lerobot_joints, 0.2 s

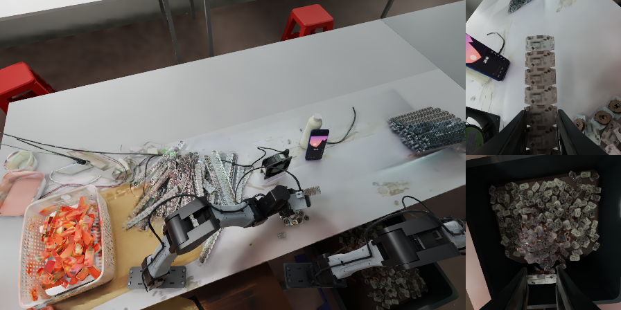R joints -78 108 72 -43 -2 1, 85 -648 45, 7 -17 -98, -98 -19 -3, 29. L joints -64 122 73 21 -4 27, 267 -238 95, 45 -76 -46, -87 -25 -43, 30. Camera -88 4 974, 53 0 -85, -1 -100 -1
{"right_j1.pos": -78.0, "right_j2.pos": 108.3, "right_j3.pos": 72.2, "right_j4.pos": -43.5, "right_j5.pos": -1.7, "right_j6.pos": 1.4, "right_grip.pos": 30, "left_j1.pos": -63.8, "left_j2.pos": 122.0, "left_j3.pos": 73.1, "left_j4.pos": 21.1, "left_j5.pos": -3.8, "left_j6.pos": 27.4, "left_grip.pos": 30}

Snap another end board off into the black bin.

{"right_j1.pos": -80.8, "right_j2.pos": 115.3, "right_j3.pos": 72.0, "right_j4.pos": -33.2, "right_j5.pos": -0.2, "right_j6.pos": -1.8, "right_grip.pos": 0, "left_j1.pos": -63.8, "left_j2.pos": 122.0, "left_j3.pos": 73.1, "left_j4.pos": 21.1, "left_j5.pos": -3.8, "left_j6.pos": 27.4, "left_grip.pos": 0}
